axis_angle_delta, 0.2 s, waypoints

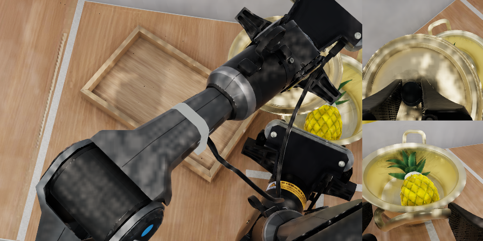R 312 -122 55, 84 -28 -47, -30 -95 2, 91. L 388 -69 168, 49 -16 -86, -56 -81 -17, 22. Camera -53 22 911, 40 6 -92, 15 -99 0

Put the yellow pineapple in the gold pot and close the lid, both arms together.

right position: -0.1 0.0 -0.1; rotation: 0.60 0.79 0.08 0.6; gripper: 8.0
left position: 0.0 -3.9 -0.5; rotation: 0.16 0.00 -0.99 3.1; gripper: 1.6
